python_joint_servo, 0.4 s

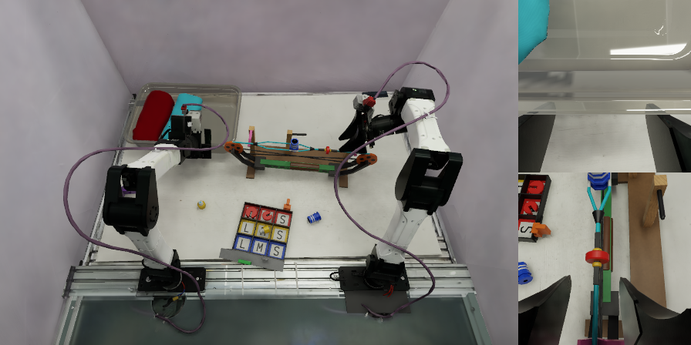R joints -10 113 104 -92 -67 -97, 363 -221 210, 8 92 -39, 99 -13 -10, 43. L joints -6 100 63 -10 -1 -1, 434 264 69, 67 -5 -74, -7 -100 0, 79. Camera -172 23 944, 51 2 -86, 0 -100 -2
right.servo_j([-0.169, 1.972, 1.807, -1.612, -1.173, -1.691])
right.gripper.move(0.043)
left.servo_j([-0.103, 1.750, 1.097, -0.181, -0.014, -0.023])
left.gripper.move(0.079)

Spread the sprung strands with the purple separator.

right.gripper.move(0.044)
left.servo_j([-0.116, 1.766, 1.144, -0.178, -0.034, -0.036])
left.gripper.move(0.080)
